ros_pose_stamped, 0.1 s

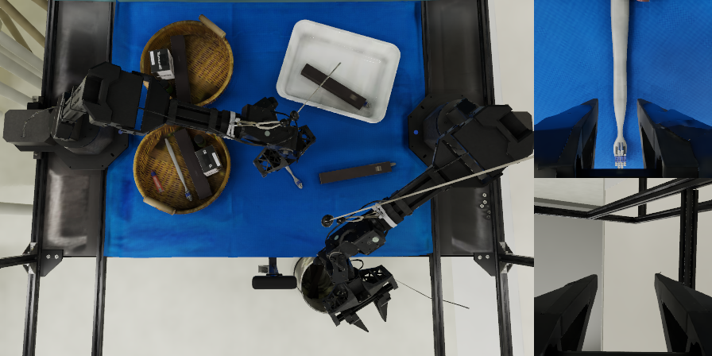R -441 -221 140, -75 -45 -48, 51 -86 0, 38. L -72 -32 34, 0 0 -100, 57 -82 0, 25. Camera -235 11 958, 12 -1 -99, 0 -100 1
right_pose: {position: {x: -0.4411, y: -0.2205, z: 0.1401}, orientation: {x: 0.830, y: 0.229, z: -0.492, w: 0.133}}
right_gripper: {position: 0.0384}
left_pose: {position: {x: -0.0719, y: -0.0325, z: 0.0336}, orientation: {x: 0.954, y: 0.299, z: 0.000, w: 0.000}}
left_gripper: {position: 0.0254}

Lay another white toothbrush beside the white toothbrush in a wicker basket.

right_pose: {position: {x: -0.4411, y: -0.2205, z: 0.1401}, orientation: {x: 0.829, y: 0.229, z: -0.492, w: 0.132}}
right_gripper: {position: 0.0388}
left_pose: {position: {x: -0.0703, y: -0.0334, z: 0.0113}, orientation: {x: 0.954, y: 0.298, z: 0.001, w: -0.002}}
left_gripper: {position: 0.0262}
